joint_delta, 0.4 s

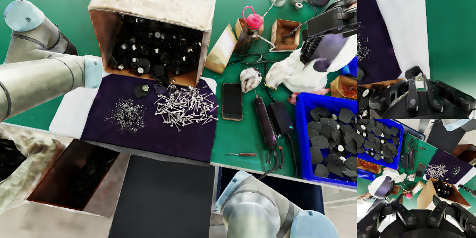R joints 45 -127 111 -96 -71 -41, 373 -362 433, 48 -1 -88, -1 100 -2, 88. L joints 73 -61 106 -152 -95 13, 663 215 53, 27 -15 -95, 50 86 0, 24. Camera 81 19 747, 42 -15 -90, -18 -98 8

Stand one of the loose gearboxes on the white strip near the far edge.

L501513501487500501476
